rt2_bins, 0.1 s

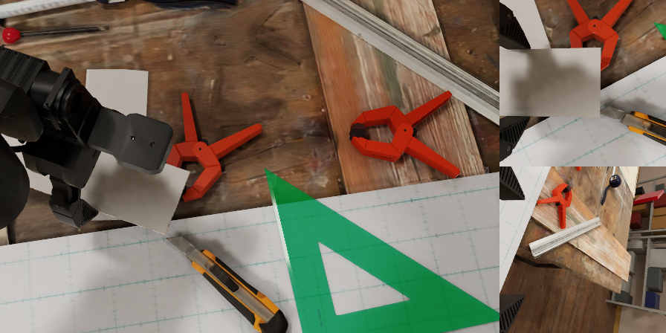R 271 -440 192, 76 33 -55, 38 -92 -2, 108. L 429 184 55, 7 -3 -100, -87 50 -7, 81. Camera 141 50 814, 34 -6 -94, -17 -99 0

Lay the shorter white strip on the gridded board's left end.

0 128 128 128 128 128 128 0 117 129 127 127 130 139 100
